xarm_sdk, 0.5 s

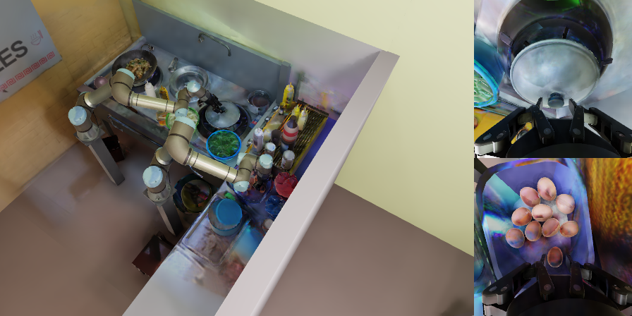R 400 -895 128, 0 1 -100, 98 -19 0, 49. L 693 -312 166, 44 -37 -82, 65 76 0, 62. Camera -435 -1386 1998, 41 34 -85, 64 -77 0
right.set_servo_cartesian([400.3, -895.4, 127.8, -179.7, -0.3, 79.1])
right.set_gripper_position(473)
left.set_servo_cartesian([692.6, -312.1, 165.6, 179.8, 34.8, 139.4])
left.set_gripper_position(606)

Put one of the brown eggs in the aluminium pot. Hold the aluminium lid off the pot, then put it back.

right.set_servo_cartesian([399.6, -896.2, 98.3, -179.8, 0.0, 79.2])
right.set_gripper_position(390)
left.set_servo_cartesian([698.4, -317.1, 154.4, 179.7, 34.7, 138.7])
left.set_gripper_position(215)
